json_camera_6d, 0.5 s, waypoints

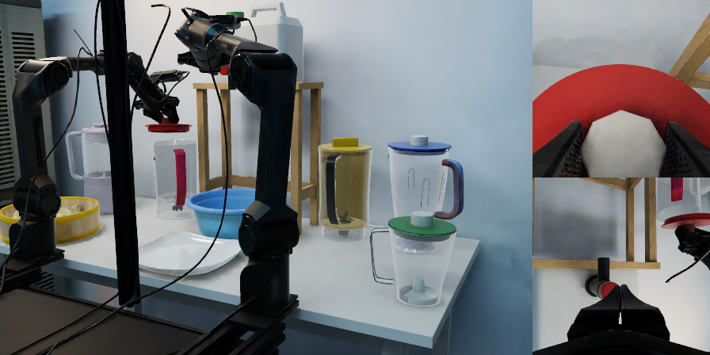R -125 -261 1311, 10 16 98, -99 -1 10, 0. L -282 -168 1570, 37 58 73, 89 0 -45, 41. Camera 421, -1 -98 -18
{"right": {"position": [-0.125, -0.261, 1.311], "rotation": [-0.029, 0.987, -0.160, -0.995, -0.013, 0.102], "gripper": 0.000}, "left": {"position": [-0.282, -0.168, 1.570], "rotation": [0.260, -0.813, 0.521, 0.894, -0.002, -0.448], "gripper": 0.041}}

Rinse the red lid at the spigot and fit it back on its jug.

{"right": {"position": [-0.125, -0.261, 1.312], "rotation": [-0.029, 0.986, -0.166, -0.995, -0.013, 0.096], "gripper": 0.000}, "left": {"position": [-0.275, -0.166, 1.609], "rotation": [0.315, -0.789, 0.527, 0.881, 0.037, -0.472], "gripper": 0.000}}
